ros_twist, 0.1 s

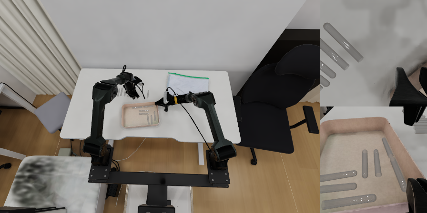R 392 35 54, -2 94 -35, 100 1 -1, 4. L 434 210 67, -3 -1 -100, -63 -77 3, 20. Camera -187 -24 1106, 47 3 -88, 4 -100 -1

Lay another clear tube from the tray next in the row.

right_twist: {linear: {x: 0.000, y: 0.000, z: 0.000}, angular: {x: 0.00, y: 0.00, z: 0.00}}
right_gripper: {position: 0.003}
left_twist: {linear: {x: -0.072, y: -0.066, z: 0.000}, angular: {x: -0.02, y: 0.01, z: -0.67}}
left_gripper: {position: 0.019}
